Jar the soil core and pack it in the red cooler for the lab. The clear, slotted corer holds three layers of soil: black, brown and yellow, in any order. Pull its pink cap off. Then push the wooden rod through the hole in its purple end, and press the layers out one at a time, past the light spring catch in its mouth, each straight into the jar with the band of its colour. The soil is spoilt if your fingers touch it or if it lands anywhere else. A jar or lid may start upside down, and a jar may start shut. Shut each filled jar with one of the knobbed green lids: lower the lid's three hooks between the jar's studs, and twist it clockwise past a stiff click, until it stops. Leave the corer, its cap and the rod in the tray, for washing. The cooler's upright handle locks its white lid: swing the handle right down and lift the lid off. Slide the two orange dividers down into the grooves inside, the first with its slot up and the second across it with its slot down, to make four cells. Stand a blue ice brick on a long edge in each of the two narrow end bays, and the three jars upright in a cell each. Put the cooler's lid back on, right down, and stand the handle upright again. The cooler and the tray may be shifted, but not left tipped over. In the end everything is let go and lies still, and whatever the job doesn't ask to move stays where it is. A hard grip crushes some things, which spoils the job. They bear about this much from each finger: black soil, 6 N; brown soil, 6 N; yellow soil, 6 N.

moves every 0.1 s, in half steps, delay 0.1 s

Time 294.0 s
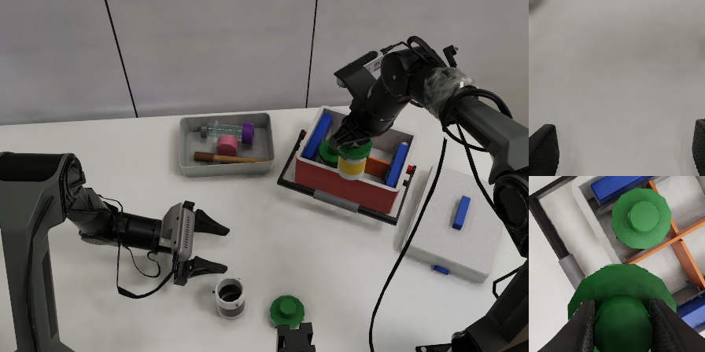C555 R541685399483595527580497560028 L482726364591542501501499400071

R543490532504506502490
R532496525504504502490
R520500522
R512500519
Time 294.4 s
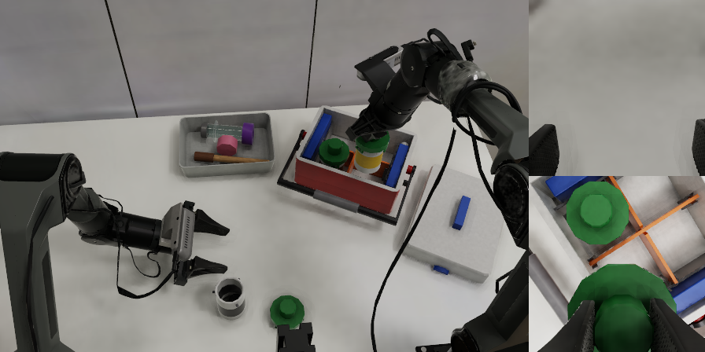C555 R549686403484595527583498556028 L482726364591542501501499400071

R509502515504500502490
R509502511
R509502511504502500490
R509500511
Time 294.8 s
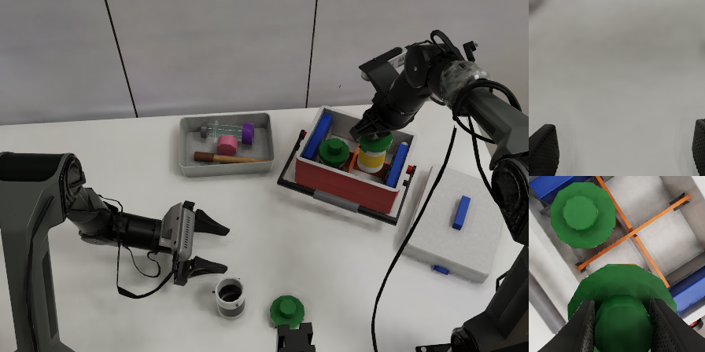C555 R551689405484595528583498555028 L482726364591542501501499400071

R507500511
R507496509
R505492507
R504490504
